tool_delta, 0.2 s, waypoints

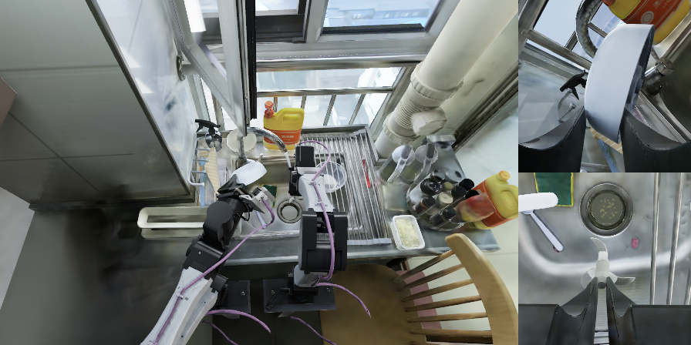R 132 930 449, 0 91 41, 100 3 -7, 7. L -62 718 384, 34 12 93, 60 74 -31, 29. Camera 982, 0 87 50, 100 0 0

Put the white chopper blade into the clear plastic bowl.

R531502433504510508493 L500500500500500500489
